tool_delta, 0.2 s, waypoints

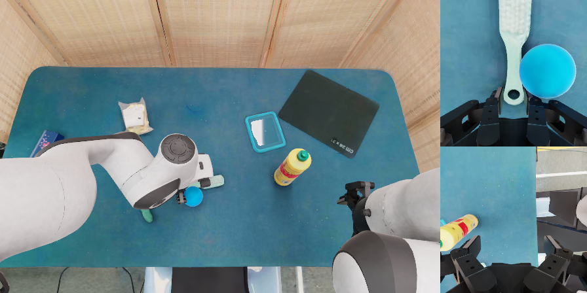R 259 555 41, -2 100 0, -9 -1 -100, 85. L -116 832 176, -12 99 -3, 22 -1 -98, 28. Camera 860, 2 94 35, 100 -2 0

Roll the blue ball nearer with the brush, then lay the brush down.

L502500499500500499472
